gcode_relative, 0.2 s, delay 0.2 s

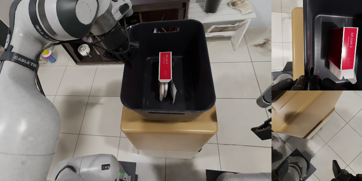R 197 -298 456, 15 16 -98, 72 -70 0, 89. L 355 137 569, 0 -20 -98, 2 -98 20, 5. Camera -7 -6 1030, 47 20 -86, 11 -98 -17

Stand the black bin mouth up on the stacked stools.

T2 G91 G1 X0.1 Y0.5 Z0.0 A0.0 B0.0 C0.0 S0.3
